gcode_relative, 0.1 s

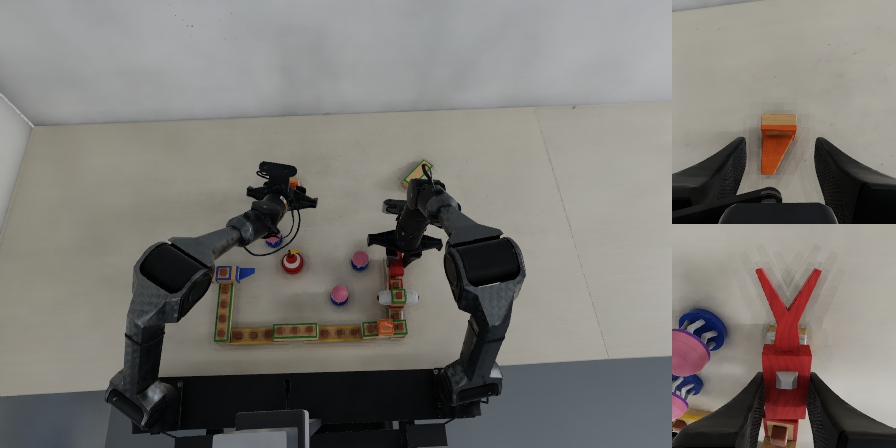R 277 -210 50, -30 16 -94, -6 -99 -14, 31. L 477 37 52, 69 -16 -71, -24 -97 0, 51. Camera -40 -48 1013, 40 -3 -92, -5 -100 1

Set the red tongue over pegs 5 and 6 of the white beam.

T1 G91 G1 X0.0 Y0.0 Z0.0 A0.0 B0.0 C0.0 S0.0
T2 G91 G1 X0.5 Y0.1 Z0.2 A0.0 B0.0 C0.0 S52.0
